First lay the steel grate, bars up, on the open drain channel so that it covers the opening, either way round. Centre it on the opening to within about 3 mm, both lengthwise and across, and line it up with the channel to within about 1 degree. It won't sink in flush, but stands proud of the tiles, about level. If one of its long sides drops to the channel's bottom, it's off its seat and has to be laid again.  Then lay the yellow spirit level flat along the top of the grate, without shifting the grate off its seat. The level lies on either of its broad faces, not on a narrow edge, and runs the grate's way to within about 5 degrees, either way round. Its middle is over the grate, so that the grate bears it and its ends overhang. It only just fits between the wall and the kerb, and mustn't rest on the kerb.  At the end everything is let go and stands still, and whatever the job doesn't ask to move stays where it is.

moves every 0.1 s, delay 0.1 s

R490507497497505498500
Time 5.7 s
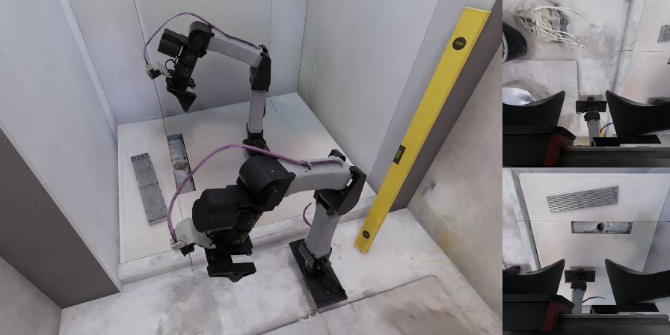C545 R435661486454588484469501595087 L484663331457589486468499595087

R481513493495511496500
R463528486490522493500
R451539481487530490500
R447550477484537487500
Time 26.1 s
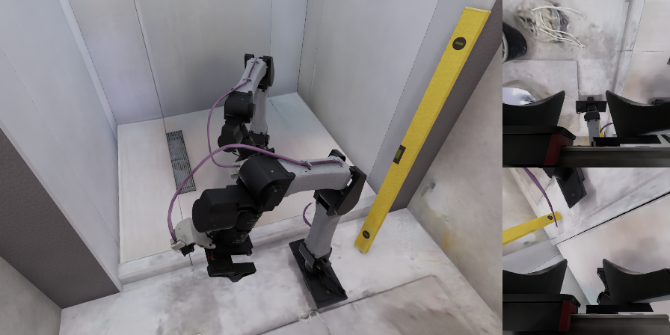C545 R514687423547580462414552504077 L484663331457589486468499595087

R566453486470460494500
R566453488470460492500
R567454490471460490500
R567456490472460488500
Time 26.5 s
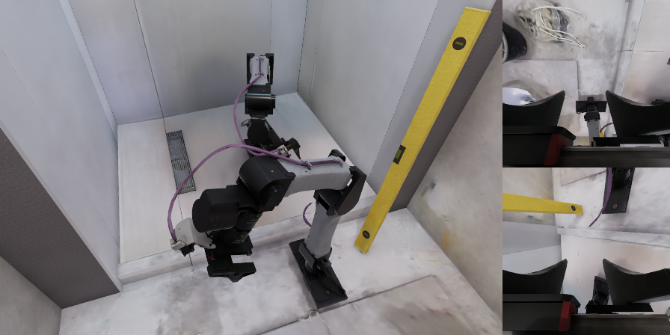C545 R535676420564568465425549456077 L484663331457589486468499595087

R568461490473460487500
R568463491474460486500
R567464491473461484500
R567465490473461481500
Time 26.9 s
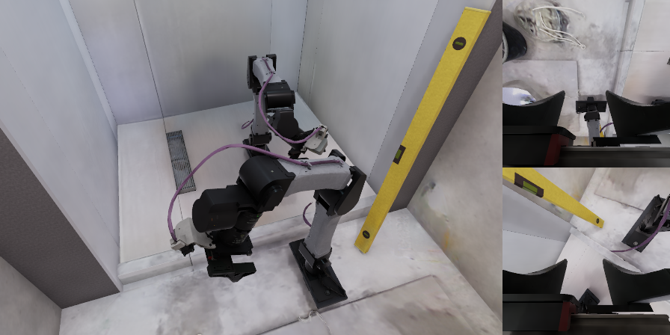C545 R555667417582554479454540421077 L484663331457589486468499595087

R566470489474462479500
R566474488474462478500
R565478490475462477500
R564480492475463475500
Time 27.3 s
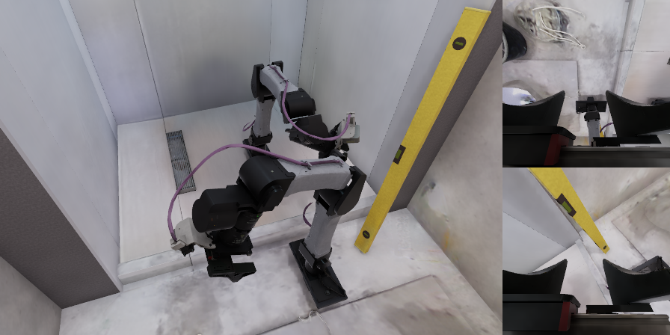C545 R576662411593536500491523403077 L484663331457589486468499595087

R561482497475464473500
R557485502476465473500
R545487506481471476500
R536488507483476478500
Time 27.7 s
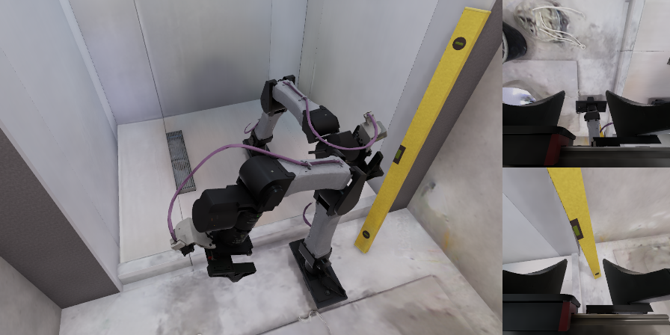C545 R594662409595518525526498403077 L484663331457589486468499595087

R520488507490484484500
R510487506494489489500
R505489504497492493500
R504491502498494495500
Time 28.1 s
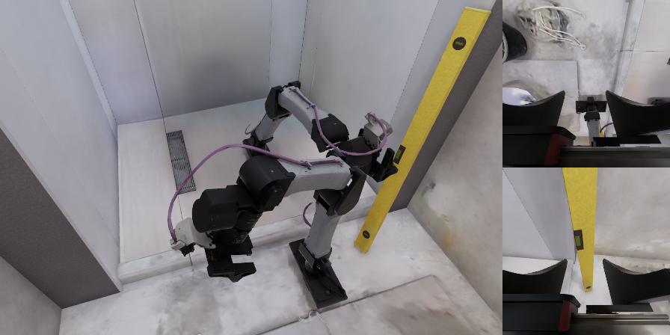C545 R598660410594512533534489407077 L484663331457589486468499595087

R504494501497495495500
R504496501498496495500
R503496501499496496500
R502500503502497499500
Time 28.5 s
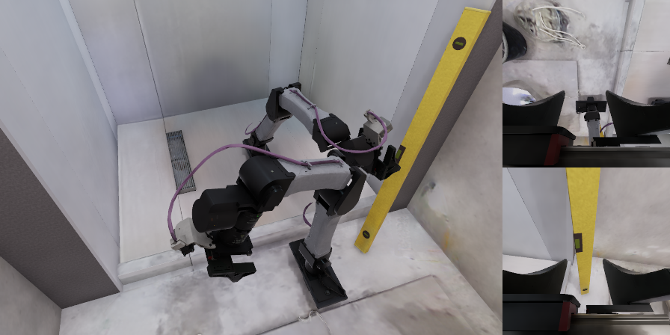C545 R599658410593509536537484408077 L484663331457589486468499595087

R501502502
hold
R500497500
R500497500
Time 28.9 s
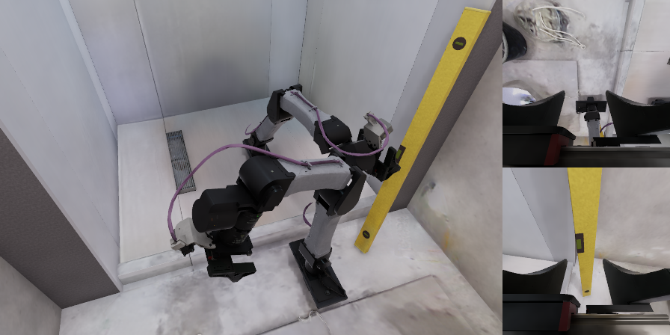C545 R600659410592508538538486409077 L484663331457589486468499595087

R500498500
hold
hold
hold
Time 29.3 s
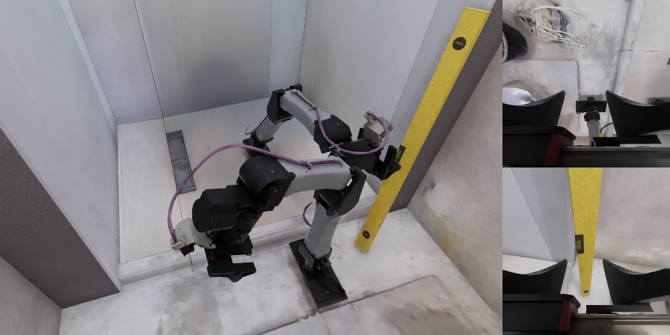C545 R600658410592508538538485409077 L484663331457589486468499595087

R507502502
R514505505
R520511510504500502500
R519510515508501505500
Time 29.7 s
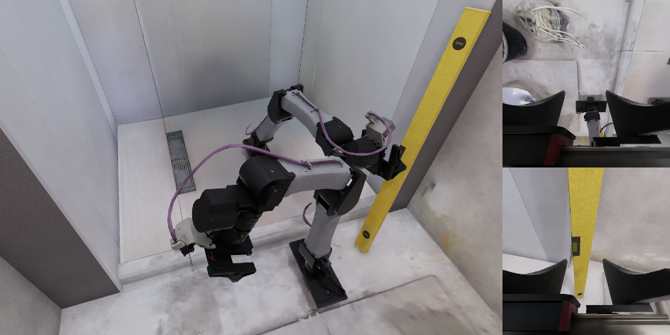C545 R605661410592507539540478411077 L484663331457589486468499595087

R514503515508502505500
R510498512506503504500
R507497509505504503500
R505497508504504503500
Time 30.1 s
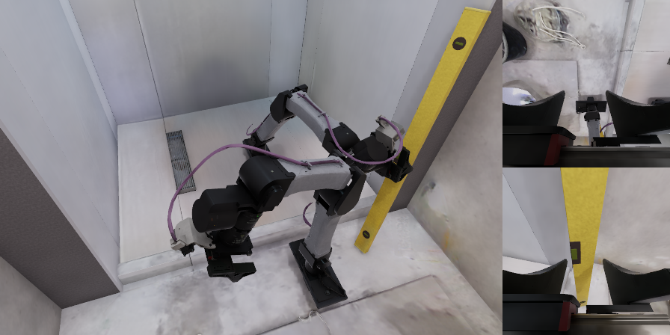C545 R611663413591506541542482411077 L484663331457589486468499595087

R504496508503504503500
R501495506502504502500
R501494505500504501500
R501495505501504502500
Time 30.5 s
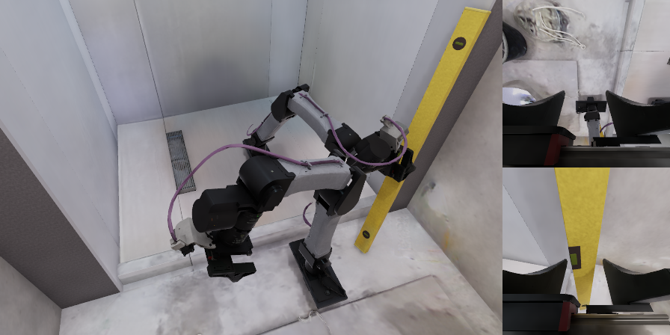C545 R613664414591507541542485410077 L484663331457589486468499595087

R503495506500504502500
R503494505500503501500
R500494503500503501500
R498494501500504501500
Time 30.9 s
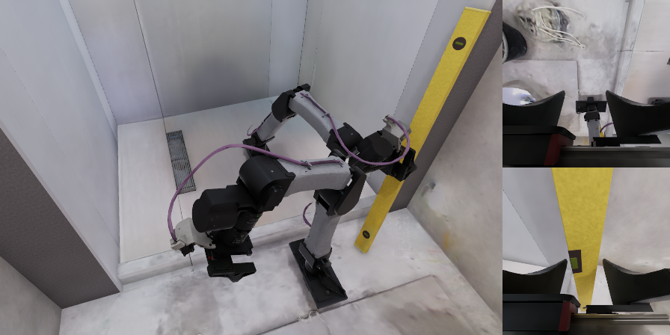C545 R615664416591507542542486410077 L484663331457589486468499595087

R497494500499504500500
R497494500499504500500
R496495501500504501500
R497495501500503501500
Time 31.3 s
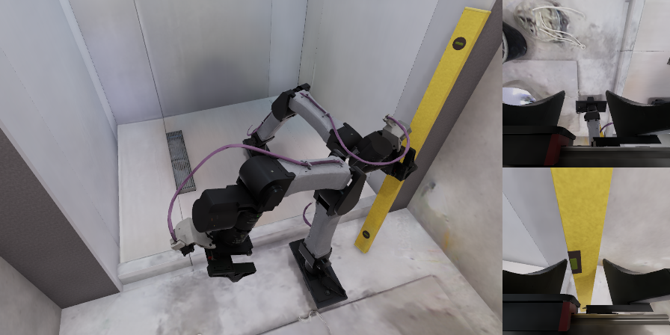C545 R615664416591507540541486410077 L484663331457589486468499595087

R497494501
R498497501
hold
R500503499
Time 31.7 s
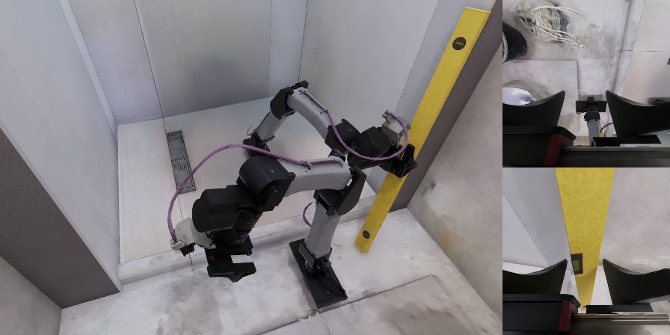C545 R614662416592508538539485409077 L484663331457589486468499595087

R500502499
hold
hold
hold
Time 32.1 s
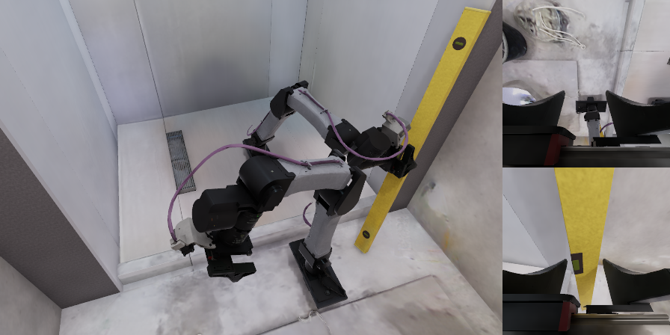C545 R614662416592508538539486409077 L484663331457589486468499595087

hold
R500501499500500500460
R500501499500500500460
R500501499500500500467
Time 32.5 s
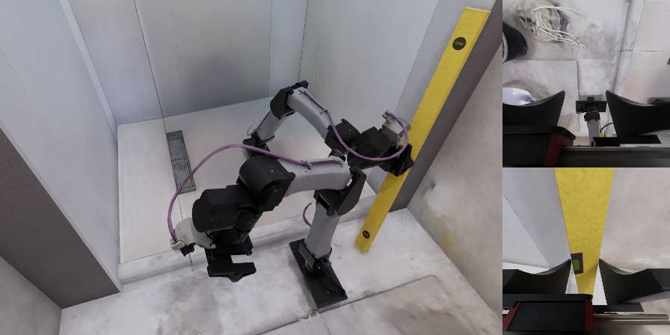C545 R614662416592508538539485409052 L484663331457589486468499595087

R500501500501499500475
R500501500501499500475
R500501500501499500474
R497493494500505499490
R494485488500511498490
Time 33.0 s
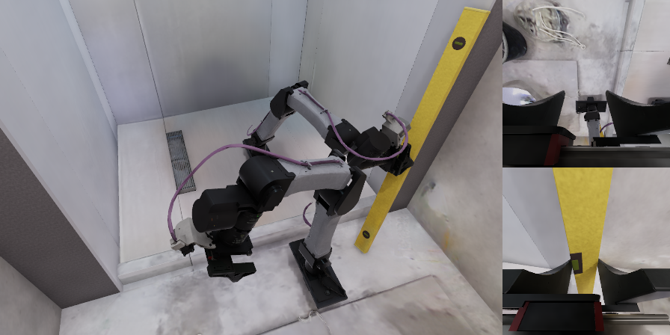C545 R615662416592508538539486409053 L484663331457589486468499595087

R487465481502522494490
R478445474504531491490
R470421465508536488490
R465398461510538485490
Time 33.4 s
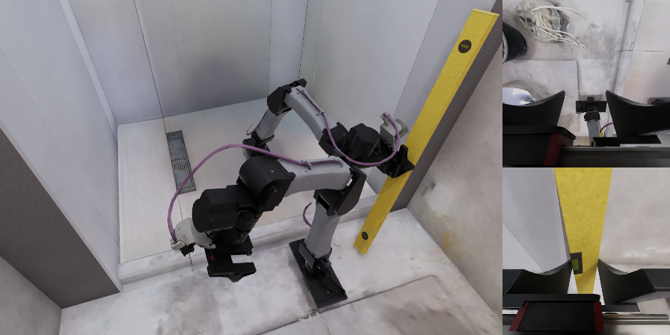C545 R612660408599503517517490402053 L484663331457589486468499595087

R455384469506538485490
R446378478502537486490
R431379495497537488490
R420379509490536490490
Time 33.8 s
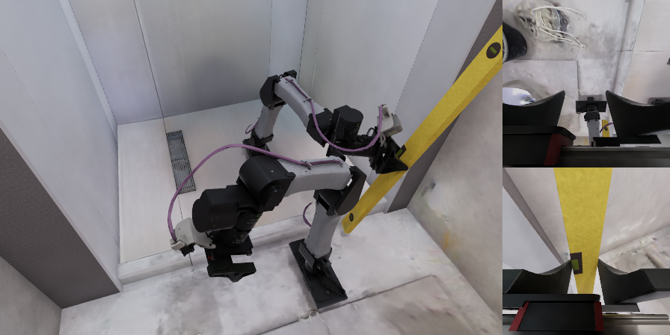C545 R601647398599503484484509402053 L484663331457589486468499595087

R411392528486534495490
R409408540485532498490
R410433545485531502490
R412457542487530506490
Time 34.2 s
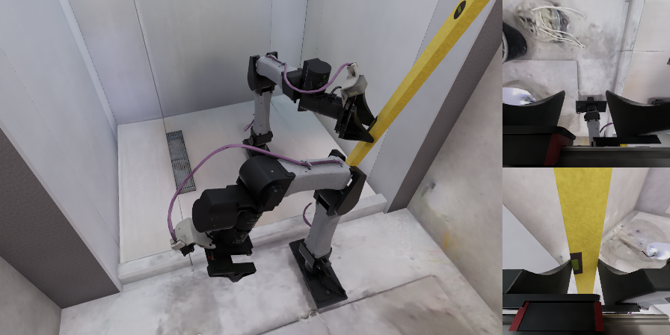C545 R572624408586507449449510415053 L484663331457589486468499595087

R412479532490531509490
R411491523491532511490
R410497516491534513490
R410498515491534515490
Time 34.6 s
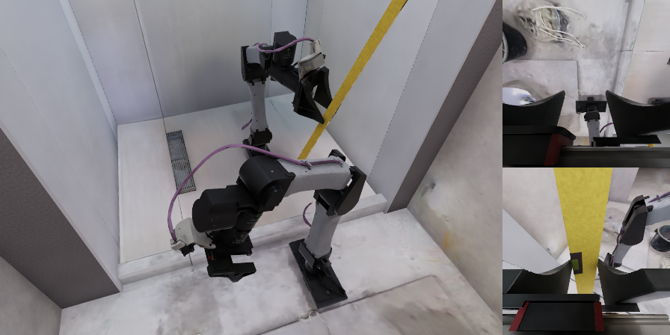C545 R543627418564520426424505436053 L484663331457589486468499595087

R409496513491534516490
R409495511491533517490
R409496510492532519490
R410498510495531520490
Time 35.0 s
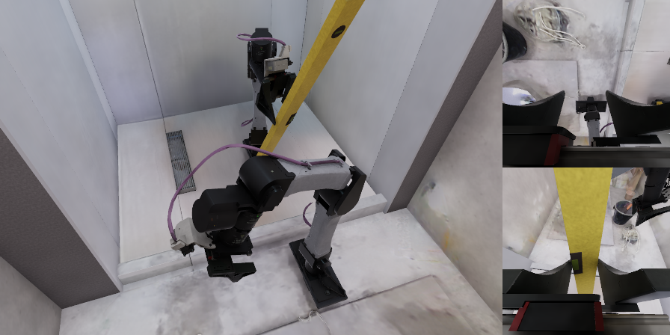C545 R517633422533528410407494464053 L484663331457589486468499595087

R412502514499530521490
R414505517501528521490
R417511522505525521490
R420514526508522521490
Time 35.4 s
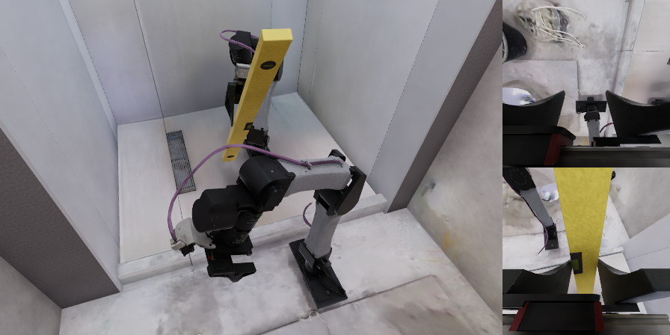C545 R484641427491540409402479501053 L484663331457589486468499595087

R425521528511518521490
R428526527514514520490
R432535527518509518490
R434540527520506516490
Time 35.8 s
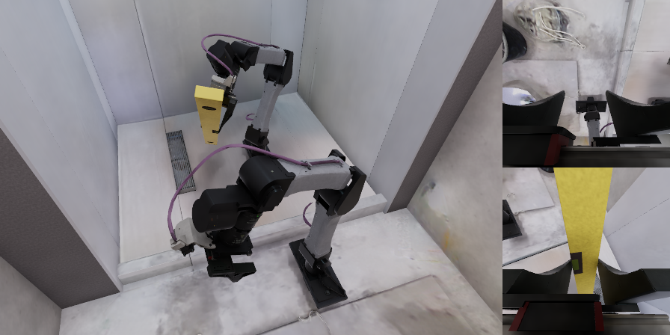C545 R463653437469552420407468515053 L484663331457589486468499595087

R437544529521502514490
R439545530521500512490
R442545531521497511490
R444545532520495510490
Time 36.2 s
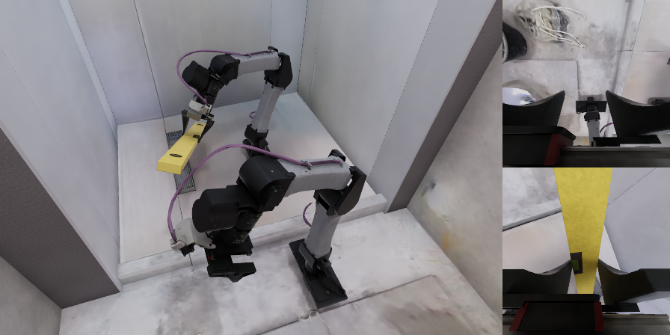C545 R445673448462570439408462513053 L484663331457589486468499595087

R447547534520493509490
R449549536520491507490
R455552539520490505490
R458555541520488503490
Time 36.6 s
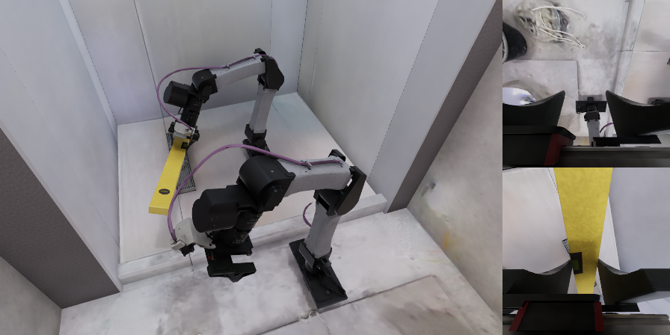C545 R429697463466584458407463501053 L484663331457589486468499595087

R466557543519487501490
R470559545519486500490
R479554543516486499490
R484549540514486499490
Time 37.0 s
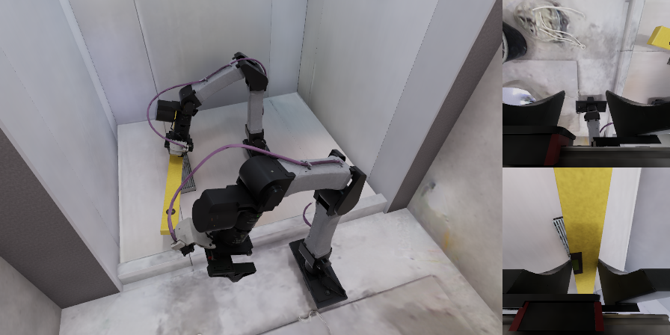C545 R422720478477593472405473487053 L484663331457589486468499595087

R489536532510487499490
R490528525508488500490
R491519518506490501490
R492514515505491502490
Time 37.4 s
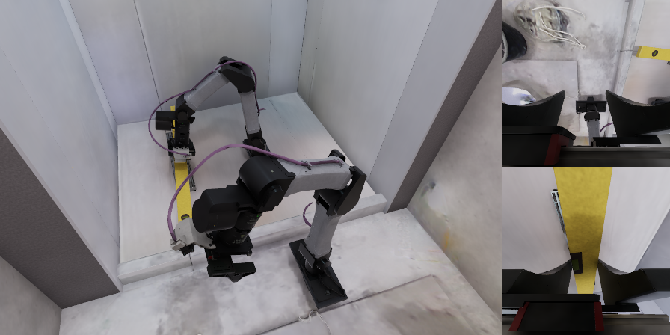C545 R422732487486597479405481476053 L484663331457589486468499595087

R493507510503494503490
R492502506502496504490
R491498504501497504490
R491497503501498504490
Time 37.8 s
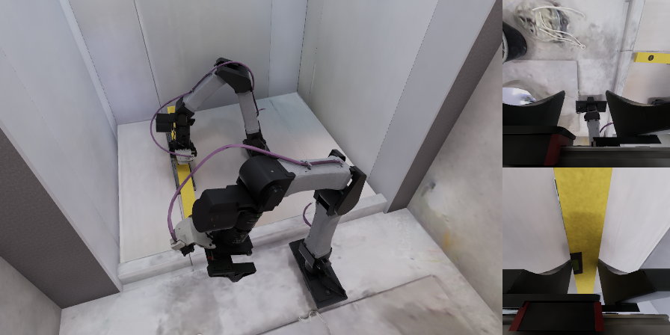C545 R422735488487597480406482472053 L484663331457589486468499595087

R492497503501498504490
R492497503501498504490
R493498503501499503490
R496498502
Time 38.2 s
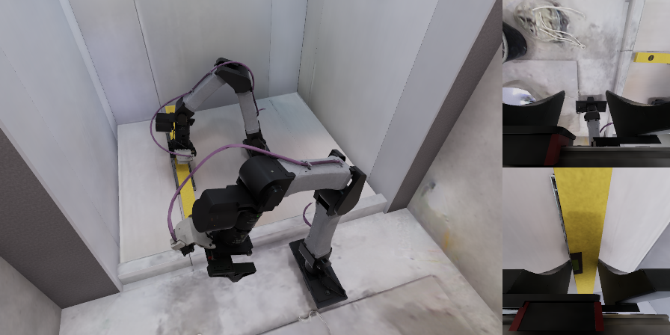C545 R421734489485597480406480471053 L484663331457589486468499595087

R497499501
R497499500
R498499500
hold
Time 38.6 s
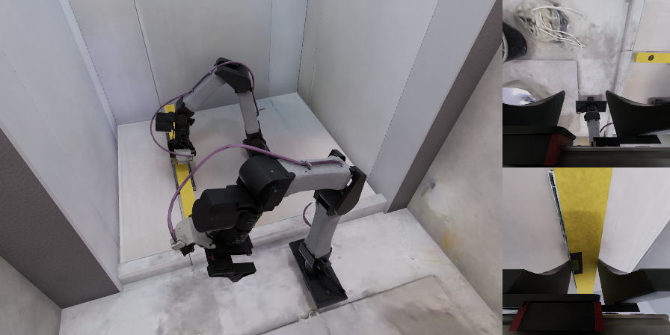C545 R420734489484597481407479471053 L484663331457589486468499595087

hold
R497507505499499499490
R496513508
R496513508498499498490
R498513503498498498490
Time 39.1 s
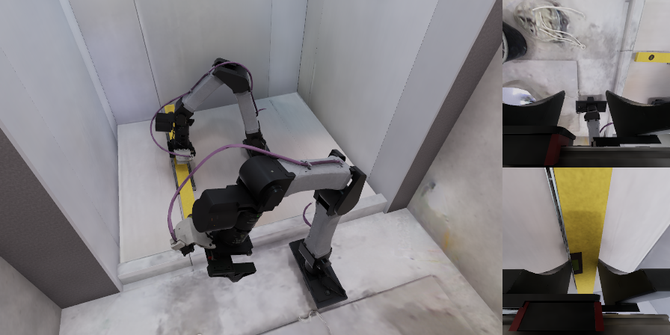C545 R419737492485597482406480471053 L484663331457589486468499595087

R499512499498498499490
R499511497497498499490
R501511497497498499490
R504510497497499498490
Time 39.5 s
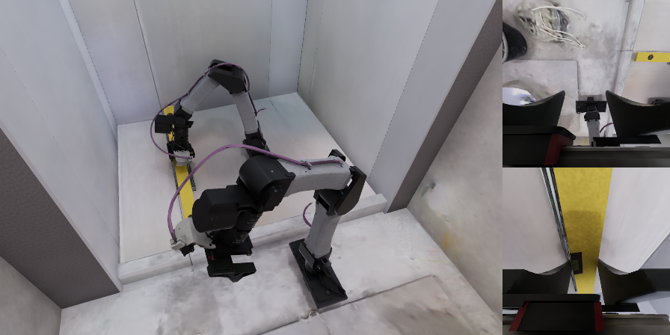C545 R418740493485597482407480470053 L484663331457589486468499595087

R504510496497499498490
R506511495497499498490
R506513495497499498490
R506511495497499498490
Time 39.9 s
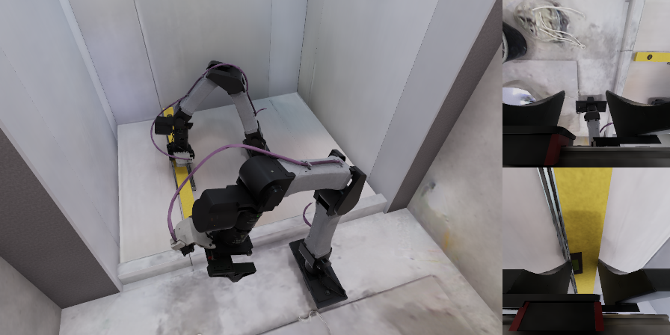C545 R417743493485597481407480470053 L484663331457589486468499595087

R506508496497500498490
R506505495497500498490
R505504496497500498490
R505504495497500498490
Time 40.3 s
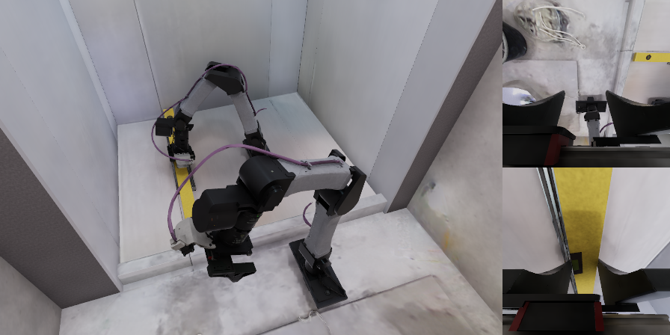C545 R418744493485597481407480470053 L484663331457589486468499595087

R506504495497500498490
R505503496498500498490
R504502497
R501501498
hold
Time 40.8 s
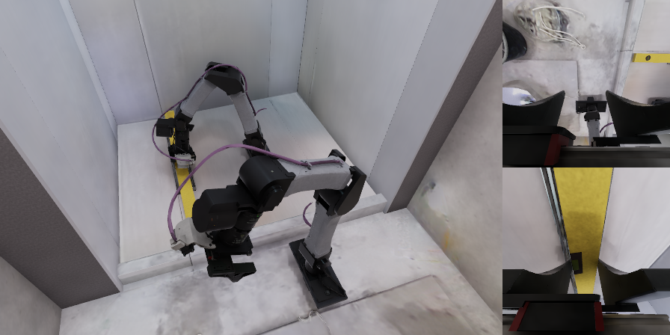C545 R419745493486597480407481470053 L484663331457589486468499595087

hold
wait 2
R501500500500500500535
R501500500500500500535
R501500500500500500527
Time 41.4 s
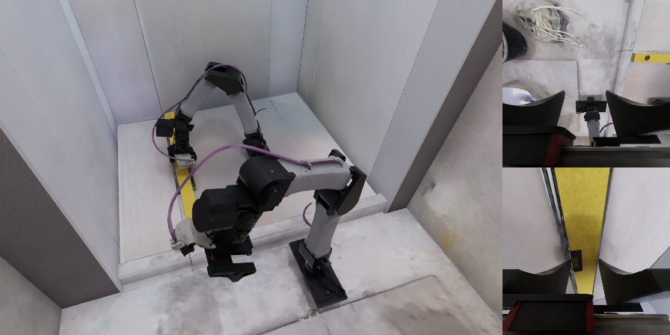C545 R419745492487597479407481470072 L484663331457589486468499595087

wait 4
R498492500500500502500
R495484500500500505500
R494468500499500508500
R494456501499500511500
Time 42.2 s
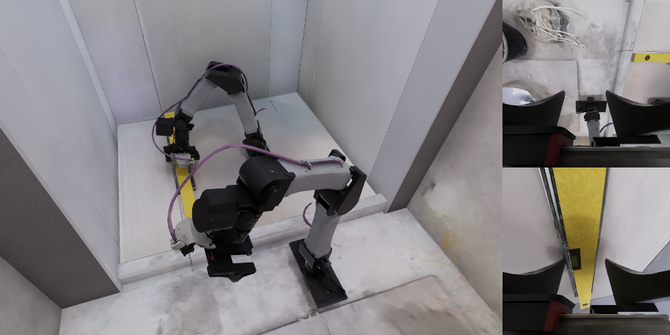C545 R417741492482596479408476470086 L484663331457589486468499595087

R503448502498500510500
R511445504497500508500
R518449506496500506500
R519453507496499506500
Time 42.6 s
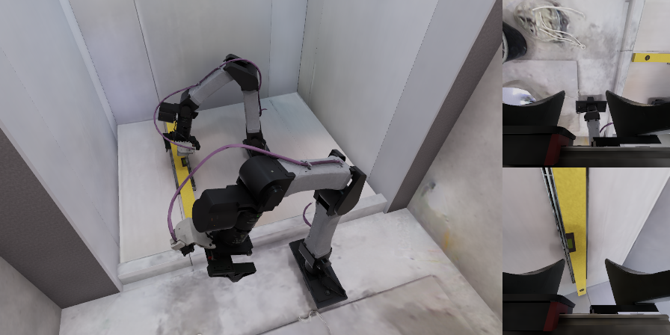C545 R420723493473593477410467472086 L484663331457589486468499595087

R516464505497498505500
R513472503498498504500
R507485501
R502492501
